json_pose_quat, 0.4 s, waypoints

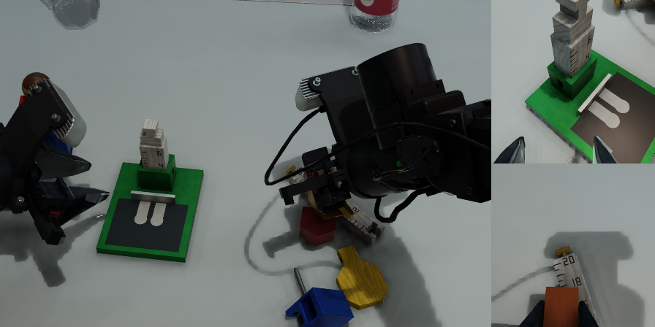R 423 -80 49, 46 40 -79, 51 -85 -13, 22. L 397 172 54, 49 -65 -58, -80 -60 0, 44. Camera -31 -29 623, 63 5 -77, 7 -100 0
{"right": {"position": [0.423, -0.080, 0.049], "rotation": [0.143, -0.918, -0.233, -0.287], "gripper": 0.022}, "left": {"position": [0.397, 0.172, 0.054], "rotation": [0.205, 0.796, -0.397, 0.408], "gripper": 0.044}}

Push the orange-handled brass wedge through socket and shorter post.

{"right": {"position": [0.421, -0.080, 0.057], "rotation": [0.143, -0.919, -0.232, -0.284], "gripper": 0.000}, "left": {"position": [0.398, 0.171, 0.054], "rotation": [0.205, 0.798, -0.396, 0.405], "gripper": 0.045}}
